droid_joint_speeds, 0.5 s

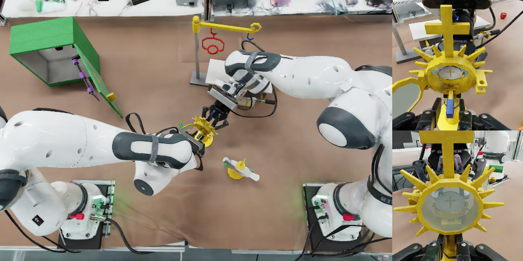R joints 48 37 -10 -106 72 98 -144, 279 12 112, -72 59 -37, 64 77 -1, 16. L joints -43 5 -25 -145 119 149 -145, 242 38 136, 64 -46 -61, -58 -81 0, 26. Camera -38 26 1051, 32 2 -95, 0 -100 -2

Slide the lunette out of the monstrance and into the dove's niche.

[0.00, 0.00, 0.00, 0.00, 0.00, 0.00, 0.00, 1.00, 0.00, -0.02, -0.02, -0.02, -0.02, -0.01, -0.01, 1.00]
